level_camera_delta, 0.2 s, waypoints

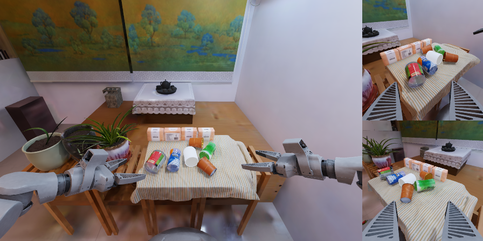R 321 480 474, -57 51 64, 75 0 66, 119. L -194 490 425, 54 51 67, 78 0 -63, 118. Base. Camera 646, 1 51 86, 100 -1 0

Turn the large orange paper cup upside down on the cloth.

R499501501500500500500 L500500500500499500500 B530501499
